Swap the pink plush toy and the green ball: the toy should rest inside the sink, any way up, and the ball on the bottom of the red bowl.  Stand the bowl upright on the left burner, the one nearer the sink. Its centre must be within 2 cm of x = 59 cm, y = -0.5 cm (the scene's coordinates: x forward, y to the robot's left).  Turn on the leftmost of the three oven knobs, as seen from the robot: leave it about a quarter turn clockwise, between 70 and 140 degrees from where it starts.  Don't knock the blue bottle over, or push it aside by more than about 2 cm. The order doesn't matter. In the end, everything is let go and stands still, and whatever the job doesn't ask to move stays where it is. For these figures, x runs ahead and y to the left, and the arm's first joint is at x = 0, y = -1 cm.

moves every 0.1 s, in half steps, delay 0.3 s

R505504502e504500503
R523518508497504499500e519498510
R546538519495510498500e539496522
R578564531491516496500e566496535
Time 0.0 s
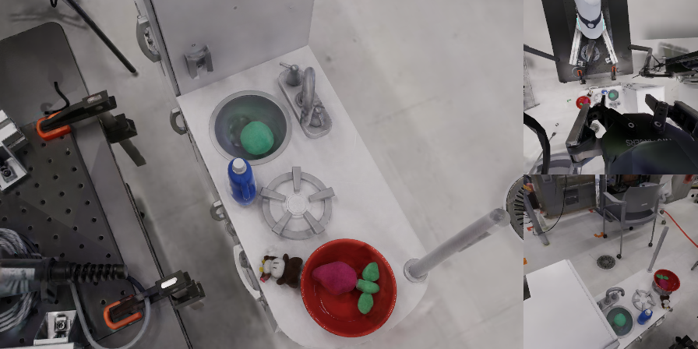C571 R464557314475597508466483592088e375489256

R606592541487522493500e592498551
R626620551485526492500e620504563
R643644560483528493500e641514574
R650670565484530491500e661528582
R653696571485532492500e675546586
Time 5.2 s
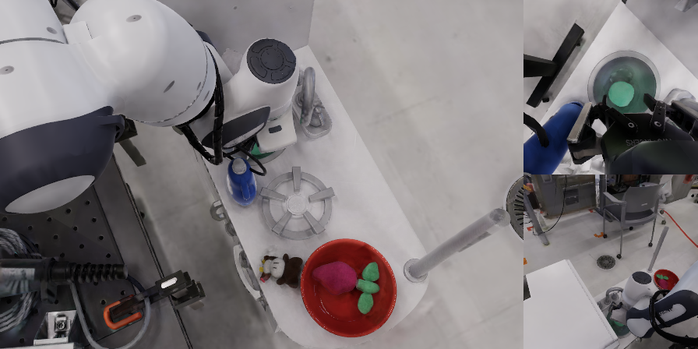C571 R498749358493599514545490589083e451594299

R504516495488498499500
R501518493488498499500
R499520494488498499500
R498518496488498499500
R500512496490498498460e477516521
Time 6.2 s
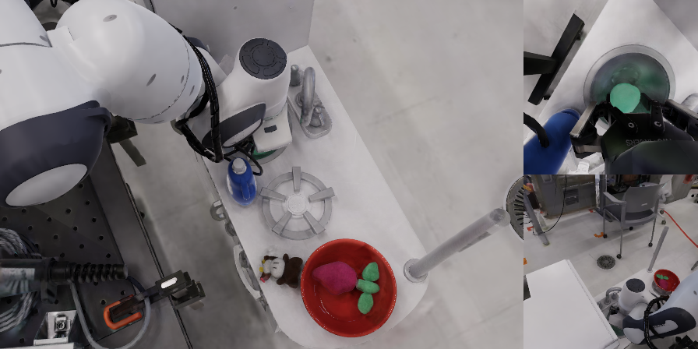C571 R498756357496600508545494589065e445603303

R498500496496498502460
R499500498498498501460
hold
hold
hold
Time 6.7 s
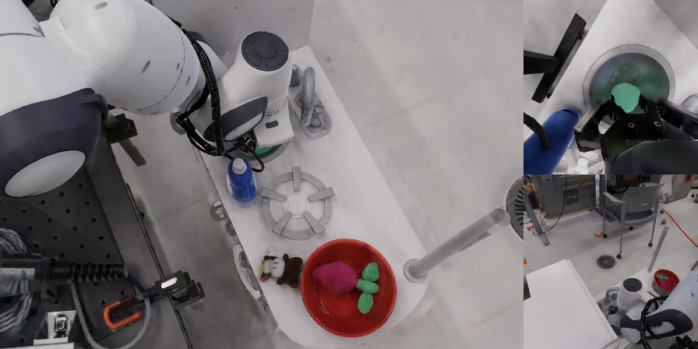C571 R498755357496600505544497590053e444603304

hold
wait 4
R501474497508500502490
R501448497514500506490
R503408496520500508490
R500372496524500510490
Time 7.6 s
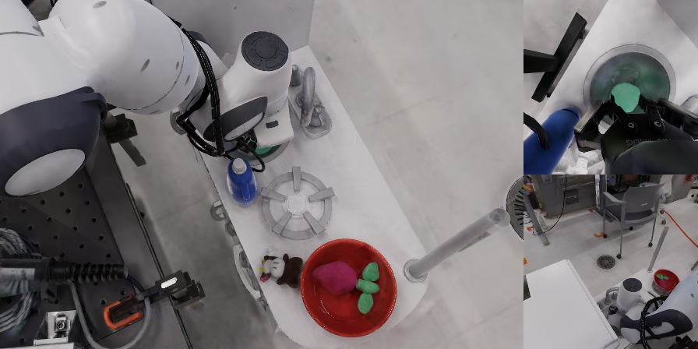C571 R498756357496600505544497590053e444602304

R496338493522500511490
R488316490517500511490
R476352490511498508490
R473350478507498505490
R473350467506498503490
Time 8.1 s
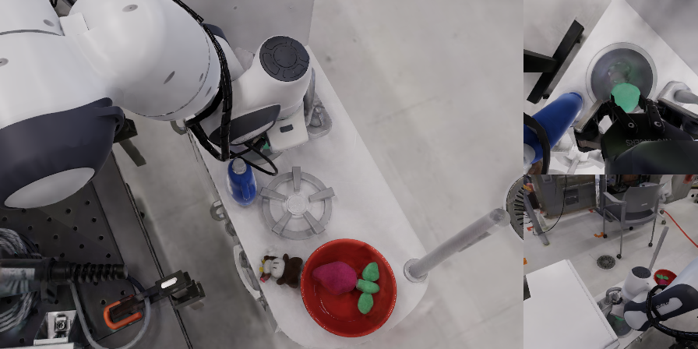C571 R503743356493599515545490589053e452591299

R490356438503496501490
R507362410499494498490
R514402395495494496490
R513440393493492495490
R511472397490492494490
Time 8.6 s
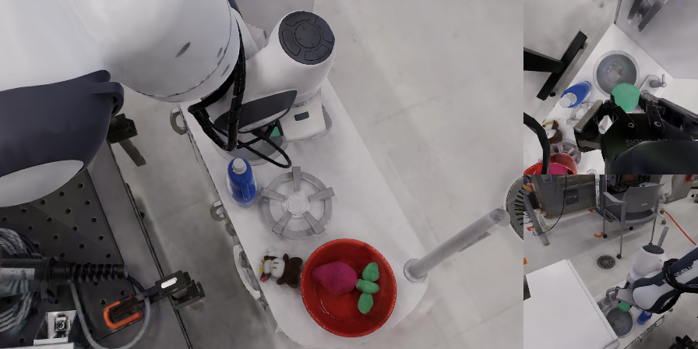C571 R506720352490598518544488589053e458568293

R502486427490492494490
R507496433492492493490
R514498433491490491490
R523502424490490490490
R520500440493492490490
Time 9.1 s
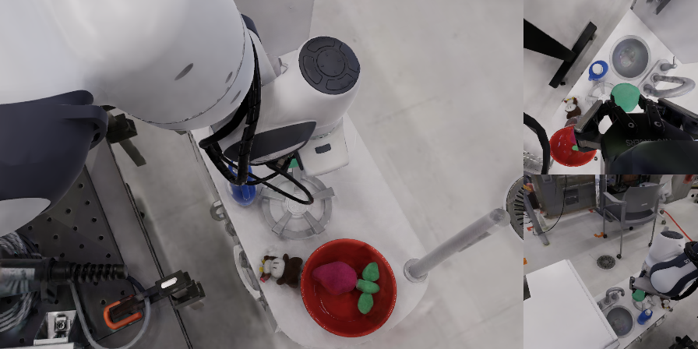C571 R512714334492599513542492590053e460559285

R515524456495494491490
R512548471498494492490
R512566480500494491490
R515558490501494493490
R515556499502496492490
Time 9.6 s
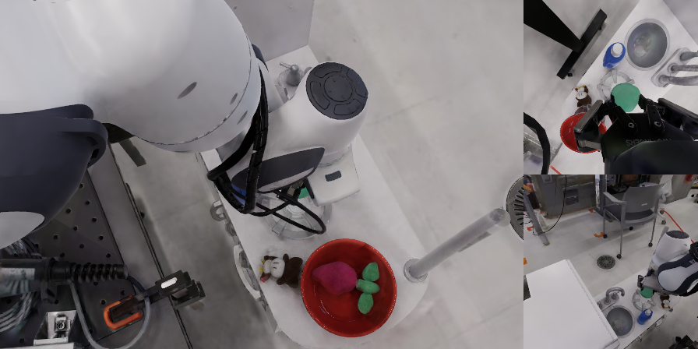C571 R516717321494600506539497592053e460560284

R516548505502496492490
R518544509502496492490
R515538508502498492490
R515532508502498492490
R515522508502498492490
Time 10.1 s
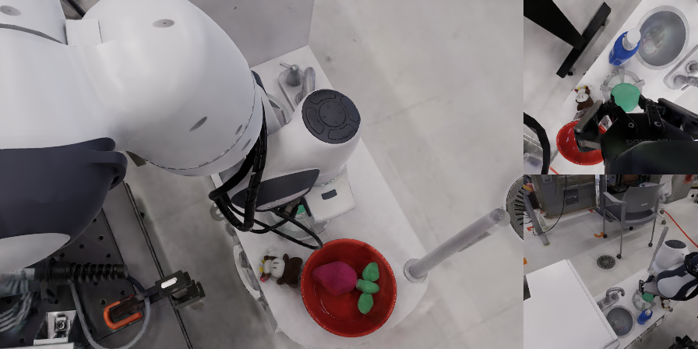C571 R515728318494600505538498592053e461569284

R514518509502496492490
R514516509502496492490
R512518510502496492490
R512518510502496492490
R511518508502498492490
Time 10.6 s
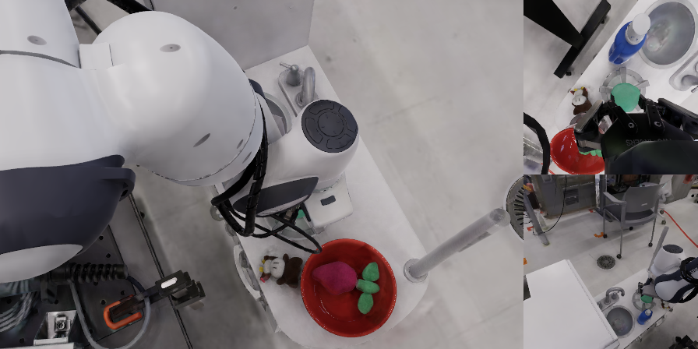C571 R516733317494600505538498592053e461574284

R512512510502498492527
R511506508502498492527
R509502509503496494527
R509500509503496494519
R509500509502498495510
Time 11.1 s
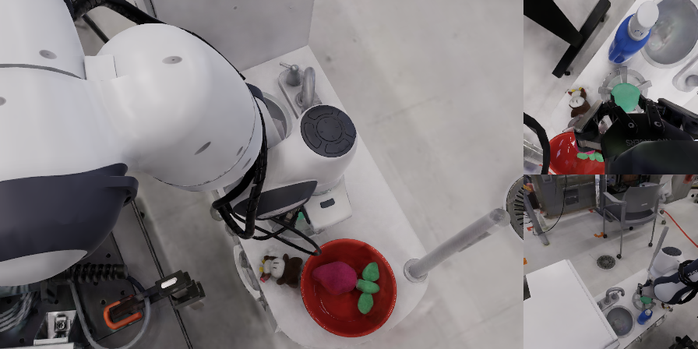C571 R516736317494600505538497592056e461577284

R509498509502498495500
R506500508
R503500505
R500500504
hold
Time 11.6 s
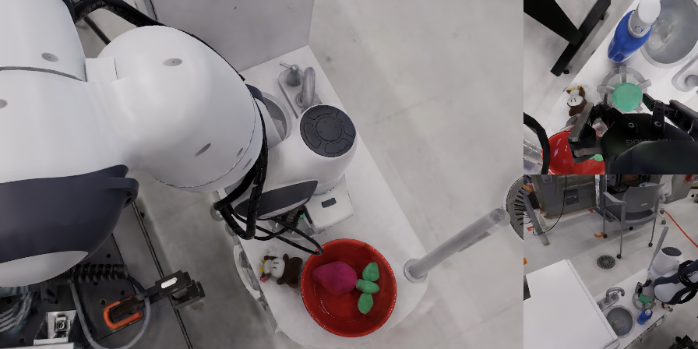C571 R517736318496600506537496593079e461578284

hold
hold
hold
hold
hold
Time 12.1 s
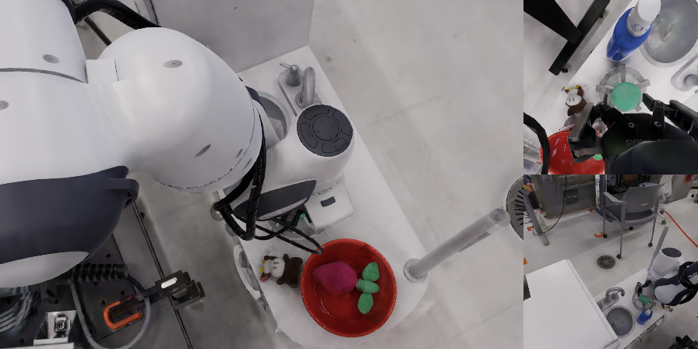C571 R518736318497600506537496593079e461578284

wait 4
R497474499
R495450498
R494410489
R491374480497498499500
R499376455496498500500
R506390434491496500500
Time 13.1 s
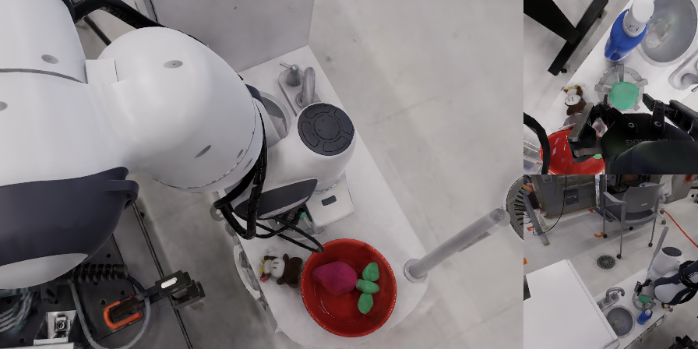C571 R518734319498600507537495593079e461576283

R507414419488496499500
R509438407487494500500
R514454402485494501500
R517462405485492501500
R524464404483492502500
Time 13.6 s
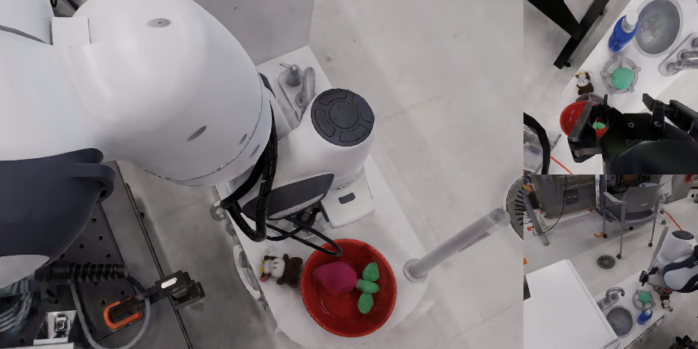C571 R524718313501600505537495593079e462562280

R523464411483490502500
R521464421485490501500
R513470443488492502500
R510472451490494503500
R507476458490494503500
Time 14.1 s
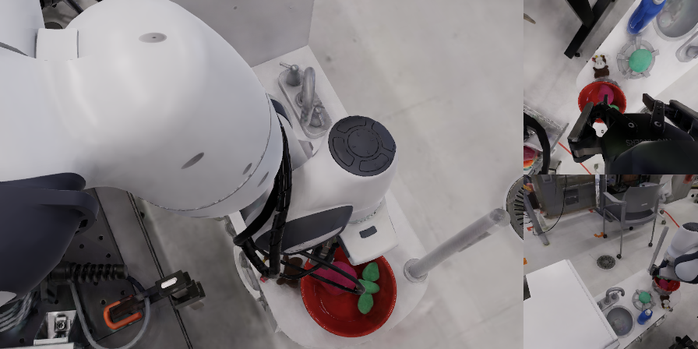C571 R530713297504600498534500594079e462558276

R508476460491494505500
R509476461491494505500
R508478464491494505500
R506480472491494505500
R505480475491494505500
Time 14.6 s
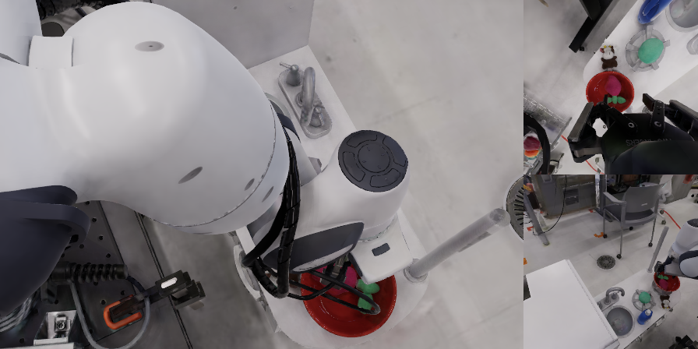C571 R534711290505600495533503594079e462556275

R505480475493496504500
R507480474493496504500
R507480471493496504500
R506482477493494504500
R503482480493494504500
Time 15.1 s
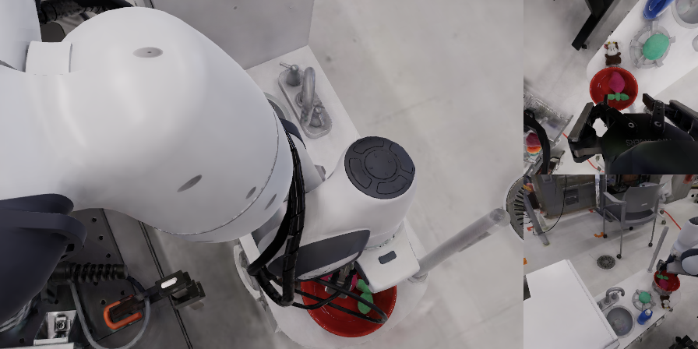C571 R535710286506600494532504595079e462556274

R500484487493496504500
R498484488494496506500
R498484488494496506500
R499484489494496506500
R502484490495496503500
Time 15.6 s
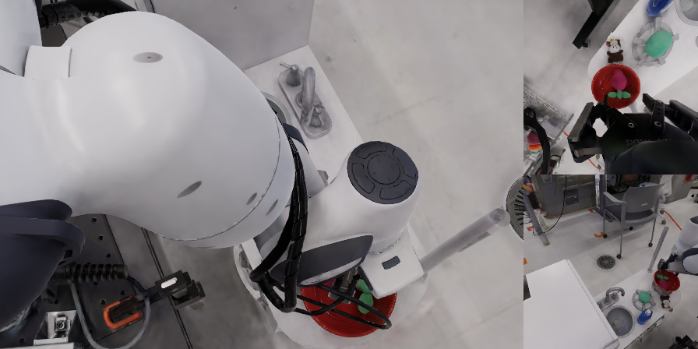C571 R536710285506600493532505595079e462556273

R502488495
R499494498
R496500500
R495502503
R496502500
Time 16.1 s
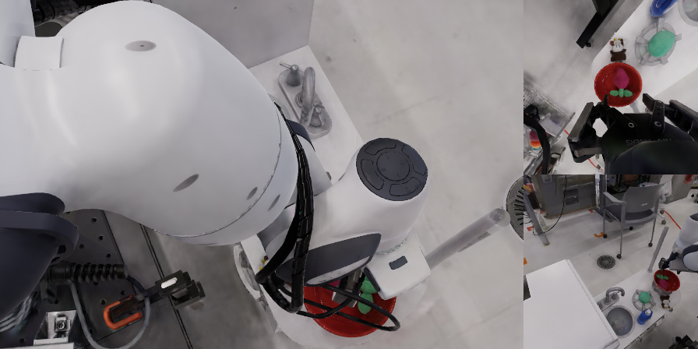C571 R536708283505599491530507595079e462554273

R496502500
R496502500
R496502500
hold
hold
hold
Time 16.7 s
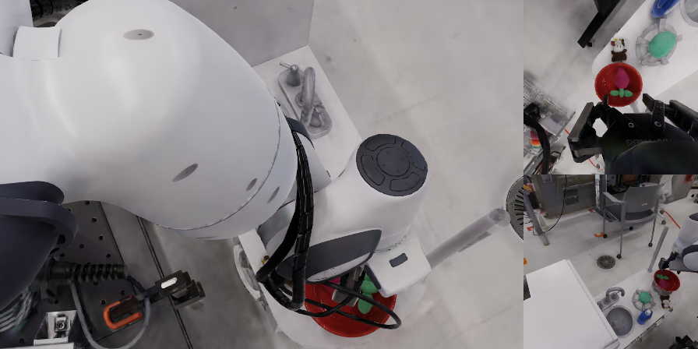C571 R536708283504599490529508595079e462554274

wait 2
R504522503
R504544503502498499500
R506574503502496499500
R511600503
R519596506501496497500
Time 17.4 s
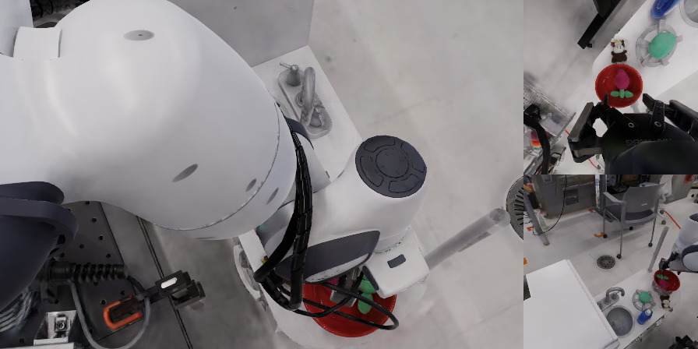C571 R535708283504599490530508595079e462555274

R523598506502496495500
R526590507502496495500
R527582504502498495500
R527574504502498495500
R524564503501498493500
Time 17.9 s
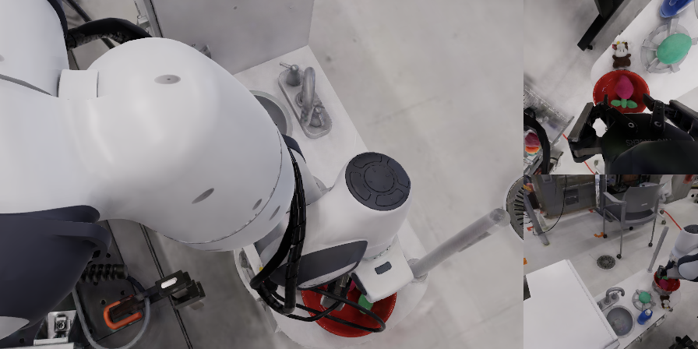C571 R533720283501599490528509595079e463564274

R522556502502498495500
R522548502502498495500
R522540502502498495500
R519538501502500495500
R519538501502500495500
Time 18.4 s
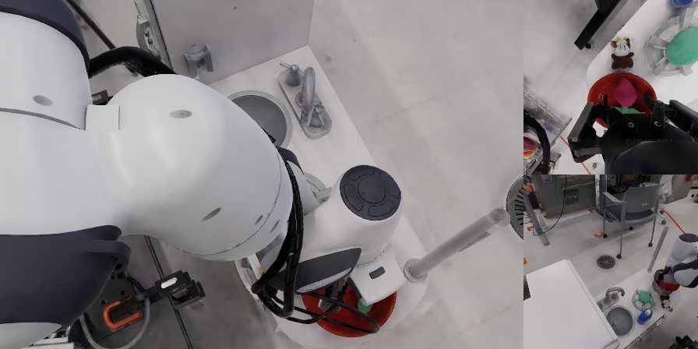C571 R533730283502599490528509596079e463574275

R516538501
R516538501
R514532501502500495460
R515526503502500495460
R517522502502500495460
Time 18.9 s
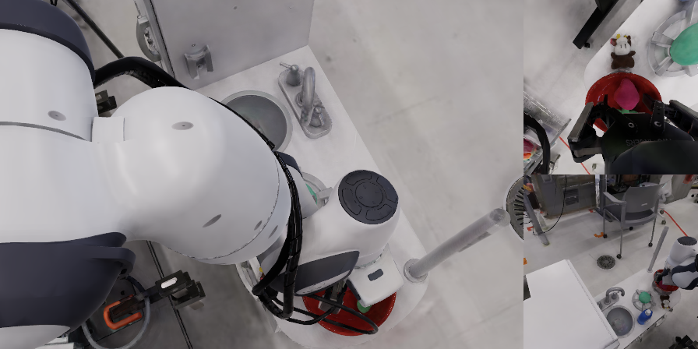C571 R533733283502599490528509596079e463578274

R517518502502500495460
R517518502502500495460
R514518501502500495460
R512518501503500496462
R507516501501500497462
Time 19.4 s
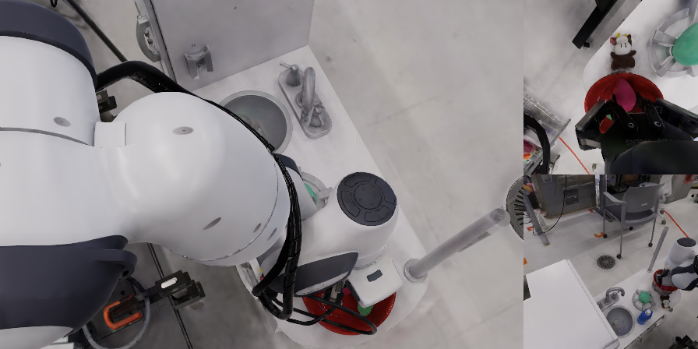C571 R534735283502599490528509596042e463579274

R504512498502500499462
R499510498
R496510497
R495510498
R495510498
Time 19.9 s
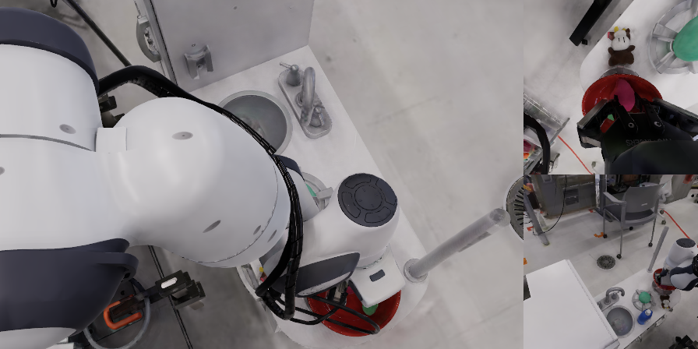C571 R536736283504599490528508596038e463581274

R495510498
R495510498
R495510498
R494510497
R494510497
R494510497
R494510497
R494510497
R491484496
R488458495
R486416494
R478376493
R465344512
R450326529
R444362527499500507490
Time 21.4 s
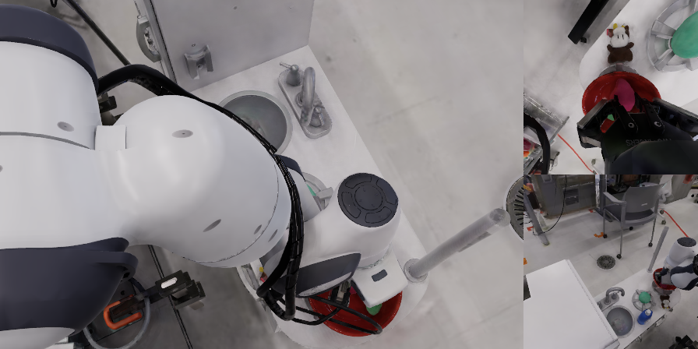C571 R537733283506599491528507596038e463579275

R426394544500500509490
R414422555503500510490
R409436567504500512490
R410450577508500511490
R414458582510500510490
